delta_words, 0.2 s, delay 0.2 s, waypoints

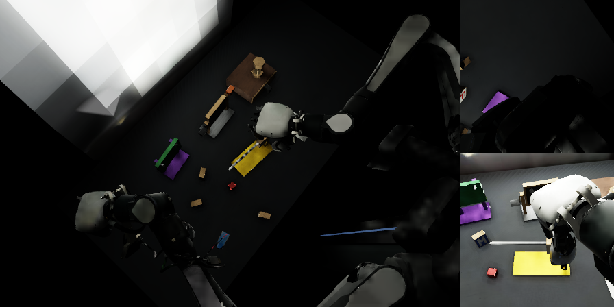R 108 860 294, -35 80 -49, -84 -4 54, 28, tips -48 -99 66, -48 -45 70, -30 -74 2, -42 -74 -12, -52 -71 -29. L -296 803 84, -2 98 18, -100 0 -9, 29, tips 11 -97 78, 11 -41 79, 18 -73 14, 36 -72 6, 55 -70 -2. Camera 1011, 0 96 29, 100 0 0

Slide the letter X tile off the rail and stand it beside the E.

R right 1 down 2 away 18 cw 8 tipright 2 open 7t500501500i500500500 L near 1 tipaway 0 open 7t500501500i500499500
